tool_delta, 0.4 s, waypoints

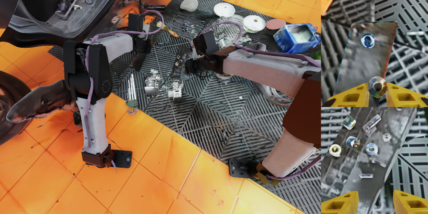R 149 508 385, -13 83 55, 98 1 21, 37. L -100 524 537, 16 76 63, 97 -2 -23, 17. Camera 565, -3 95 31, 100 3 0

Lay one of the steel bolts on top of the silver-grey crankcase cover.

R504497505498502501501 L514490497503506500483
